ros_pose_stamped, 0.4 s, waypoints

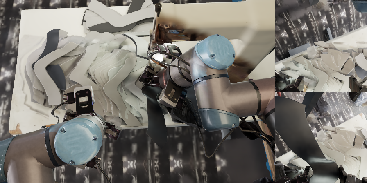R 376 -27 254, 10 39 -92, 44 81 39, 57. L 281 140 278, 38 4 -92, 33 93 18, 87. Camera 77 29 1011, 37 -2 -93, -4 -100 0
right_pose: {position: {x: 0.3763, y: -0.0273, z: 0.2540}, orientation: {x: 0.230, y: 0.951, z: 0.206, w: 0.005}}
right_gripper: {position: 0.0566}
left_pose: {position: {x: 0.2814, y: 0.1402, z: 0.2778}, orientation: {x: 0.184, y: 0.963, z: 0.057, w: 0.188}}
left_gripper: {position: 0.0865}

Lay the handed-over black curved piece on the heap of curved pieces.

right_pose: {position: {x: 0.3936, y: 0.0462, z: 0.3160}, orientation: {x: 0.293, y: 0.933, z: 0.211, w: -0.011}}
right_gripper: {position: 0.0401}
left_pose: {position: {x: 0.2240, y: 0.0665, z: 0.3441}, orientation: {x: 0.331, y: 0.904, z: 0.119, w: 0.242}}
left_gripper: {position: 0.0861}
